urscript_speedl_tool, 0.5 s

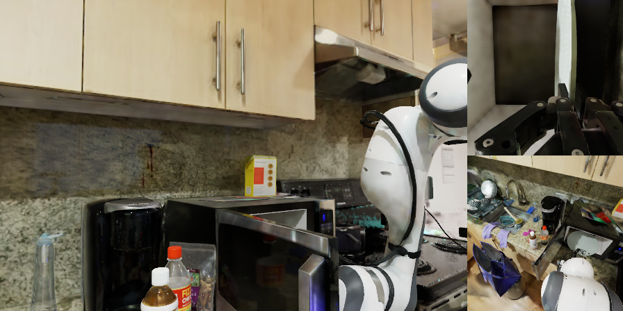R 114 320 843, -42 -2 91, -1 100 2, 12. Camera 390, 0 -5 100, 100 1 0

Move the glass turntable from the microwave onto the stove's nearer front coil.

speedl(in_tool([0.000, 0.001, 0.000, 0.00, 0.00, 0.00]), a=5)
rq_move(255)
